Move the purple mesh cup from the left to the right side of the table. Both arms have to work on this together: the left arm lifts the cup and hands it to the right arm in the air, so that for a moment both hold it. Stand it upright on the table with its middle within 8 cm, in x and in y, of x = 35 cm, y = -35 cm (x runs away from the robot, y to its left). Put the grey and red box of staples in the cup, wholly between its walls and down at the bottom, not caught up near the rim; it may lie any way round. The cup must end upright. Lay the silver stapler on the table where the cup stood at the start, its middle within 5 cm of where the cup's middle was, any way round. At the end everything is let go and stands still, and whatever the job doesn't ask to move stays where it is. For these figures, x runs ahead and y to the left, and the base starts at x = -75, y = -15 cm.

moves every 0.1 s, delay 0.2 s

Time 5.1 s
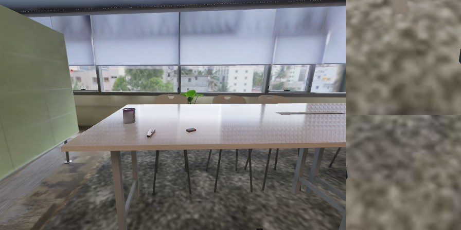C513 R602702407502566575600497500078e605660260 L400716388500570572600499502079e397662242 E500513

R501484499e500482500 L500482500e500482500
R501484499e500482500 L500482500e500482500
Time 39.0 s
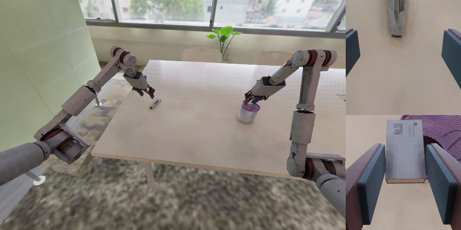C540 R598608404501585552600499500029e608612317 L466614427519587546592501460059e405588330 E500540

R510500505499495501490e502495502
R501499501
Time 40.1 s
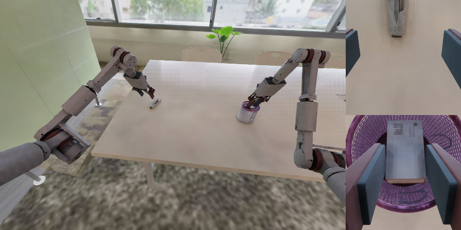C540 R605620410495594534599500512029e611605321 L466614427519587546592501460059e405588330 E500540

R499514501493500499490e489491506
R499511500494500499490
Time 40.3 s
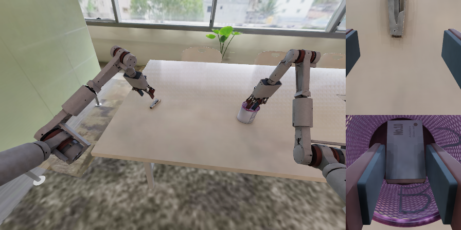C540 R605625410497596526599500512029e610603322 L466614427519587546592501460059e405588330 E500540

R499508501495500499490
R499504501
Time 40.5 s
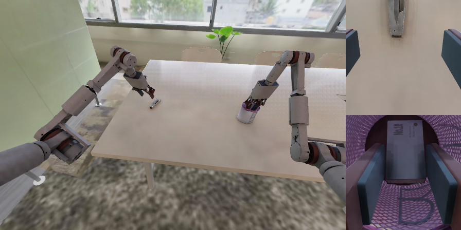C540 R605628410497598521599500512029e608601323 L466614427519587546592501460059e405588330 E500540

hold
hold
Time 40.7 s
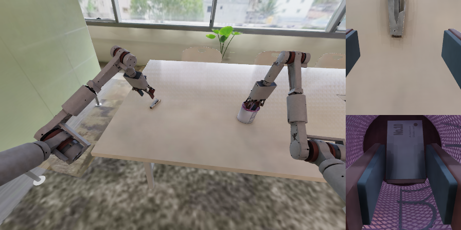C540 R605630410498598518599500512029e607600324 L466614427519587546592501460059e405588330 E500540

hold
hold
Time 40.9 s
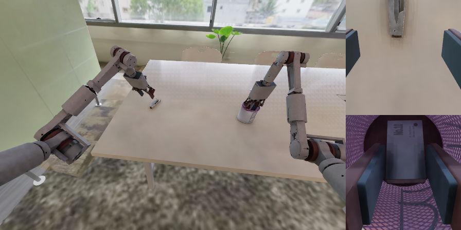C540 R605630410498598518599500512029e607599324 L466614427519587546592501460059e405588330 E500540

R501499500500500500514
R501499500500500500508
R500499500500500500506
hold
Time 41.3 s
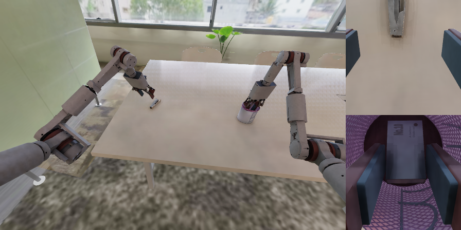C540 R605630411498598518599500512033e607599324 L466614427519587546592501460059e405588330 E500540

R500489501504500501500
R500480503508500502500
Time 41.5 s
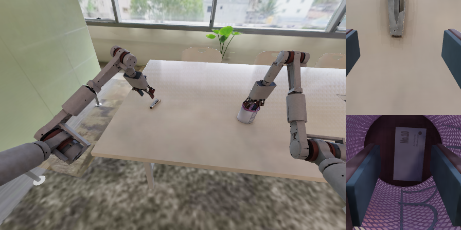C540 R605630411498598518599500512037e607599324 L466614427519587546592501460059e405588330 E500540

R501478502509500501500e496507497
R501478501509500501500e495508496
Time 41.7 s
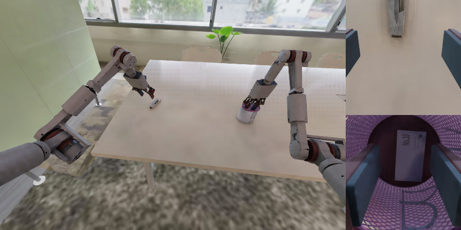C540 R604626411497597522599500513037e607600324 L466614427519587546592501460059e405588330 E500540

R498477500512500502500
R500477498514500502500
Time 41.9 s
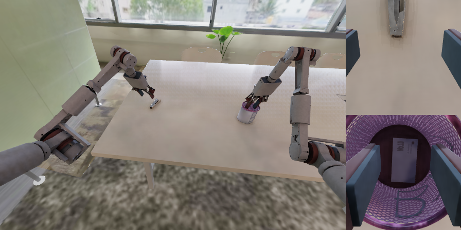C540 R605621412497596529599500512037e607602323 L466614427519587546592501460059e405588330 E500540

R502482494512500501500
R502484491510500501500
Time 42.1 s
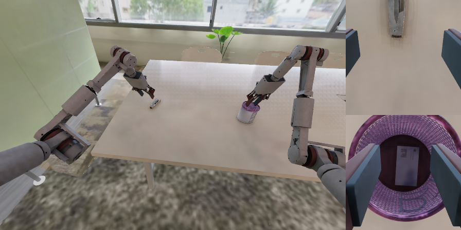C540 R605616412495592538599500512037e607605322 L466614427519587546592501460059e405588330 E500540

R502482484511500502500
R503479478513500502500
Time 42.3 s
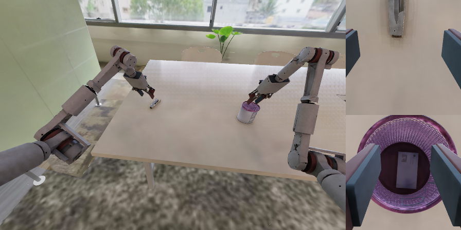C540 R605612410494589546599500513037e607609319 L466614427519587546592501460059e405588330 E500540

R504483480511500501500
R503488484508500501500
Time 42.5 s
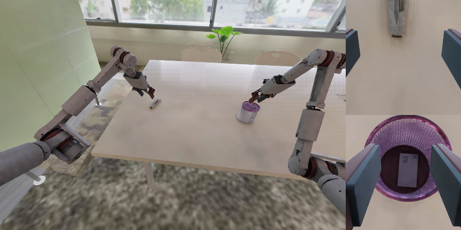C540 R605608407493584554599500513037e608613316 L466614427519587546592501460059e405588330 E500540

R501494491504501500500
R501499498
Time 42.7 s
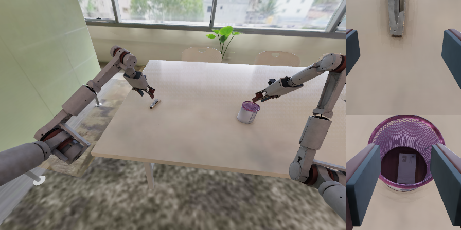C540 R606604403492579560599500513037e609617313 L466614427519587546592501460059e405588330 E500540

hold
hold
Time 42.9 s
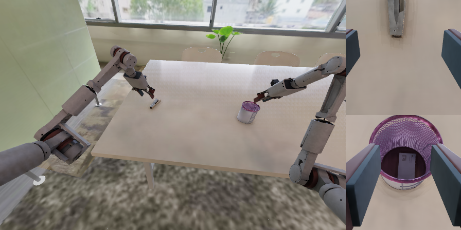C540 R606603401492578562599500512037e609618312 L466614427519587546592501460059e405588330 E500540

hold
hold
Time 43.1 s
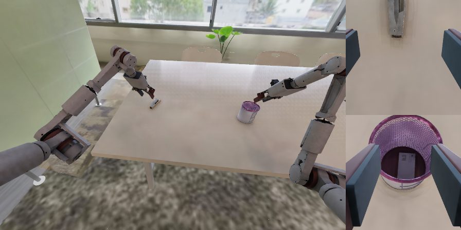C540 R606603401492578562599500512037e609618312 L466614427519587546592501460059e405588330 E500540

hold
hold
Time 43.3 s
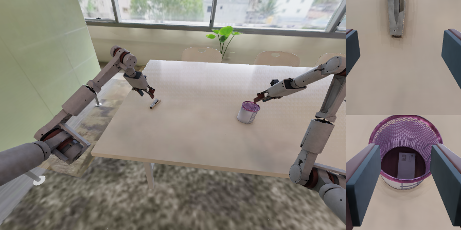C540 R606603401492578562599500512037e609618312 L466614427519587546592501460059e405588330 E500540

hold
hold
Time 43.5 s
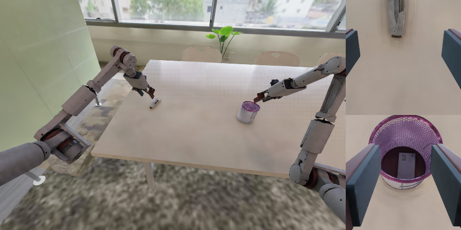C540 R606603401492578562599500512037e609618312 L466614427519587546592501460059e405588330 E500540

hold
hold
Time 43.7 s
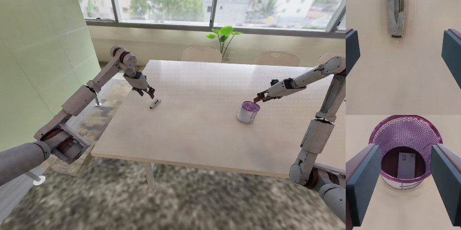C540 R606603401492578562599500512037e609618312 L466614427519587546592501460059e405588330 E500540

hold
hold
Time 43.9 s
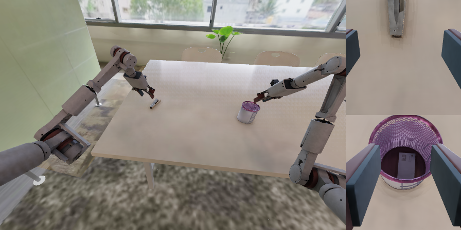C540 R606603401492578562599500512037e609618312 L466614427519587546592501460059e405588330 E500540

hold
hold
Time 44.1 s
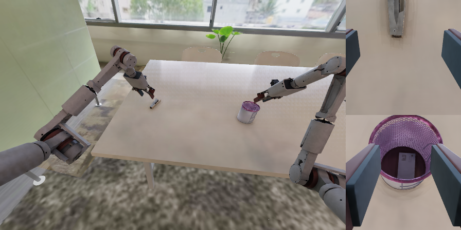C540 R606603401492578562599500512037e609618312 L466614427519587546592501460059e405588330 E500540

done
